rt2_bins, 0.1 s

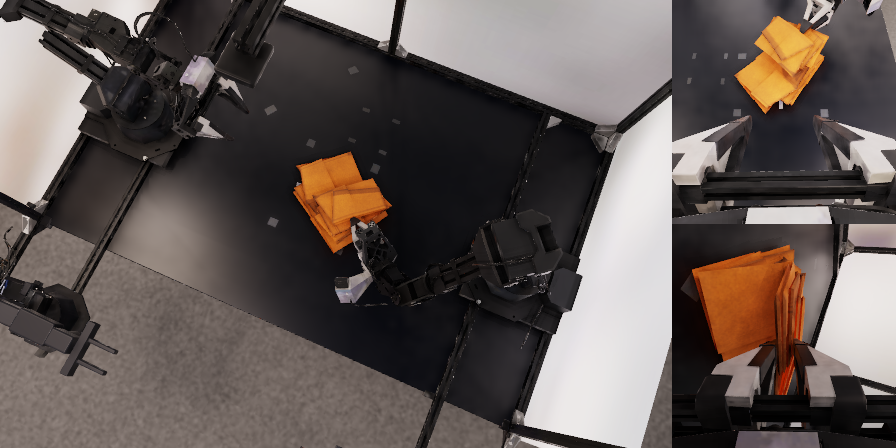R -51 -102 79, 54 74 -41, 23 34 91, 12. L 2 185 249, 0 -76 -65, -100 -1 1, 60. Camera -354 -192 1281, 23 10 -97, 40 -91 0

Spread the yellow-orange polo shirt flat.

0 123 119 138 122 132 127 235 128 128 128 128 128 128 0
